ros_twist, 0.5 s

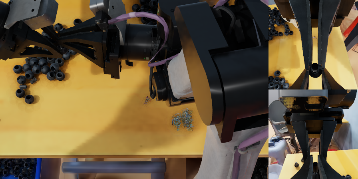R 274 35 181, 7 100 0, 100 -7 -2, 6. L 275 56 157, -6 -79 -62, -100 7 1, 16. Camera -150 -74 755, 50 0 -87, 0 -100 0

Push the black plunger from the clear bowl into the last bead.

right_twist: {linear: {x: -0.002, y: 0.002, z: -0.004}, angular: {x: 0.00, y: 0.00, z: 0.03}}
right_gripper: {position: 0.000}
left_twist: {linear: {x: 0.000, y: 0.000, z: 0.000}, angular: {x: 0.00, y: 0.00, z: 0.00}}
left_gripper: {position: 0.000}
